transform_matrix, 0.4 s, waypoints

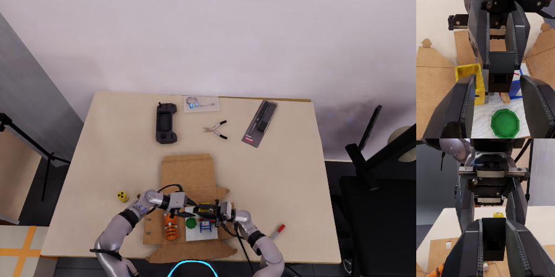R 294 9 154, 5 97 25, 100 -5 0, 17. L 296 28 142, -6 -87 -50, -100 6 2, 35. Camera 67 -23 1098, 48 1 -87, 5 -100 2
right matrix: -0.014 0.999 0.052 0.294 -0.250 -0.054 0.967 0.009 0.968 0.000 0.250 0.154; gripper: 0.017
left matrix: -0.018 -0.998 -0.063 0.296 -0.496 0.063 -0.866 0.028 0.868 0.015 -0.496 0.142; gripper: 0.035

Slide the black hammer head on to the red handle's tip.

right matrix: -0.014 0.999 0.052 0.294 -0.251 -0.053 0.966 0.009 0.968 0.001 0.252 0.154; gripper: 0.001
left matrix: -0.017 -0.998 -0.062 0.294 -0.504 0.062 -0.862 0.020 0.864 0.016 -0.504 0.134; gripper: 0.037
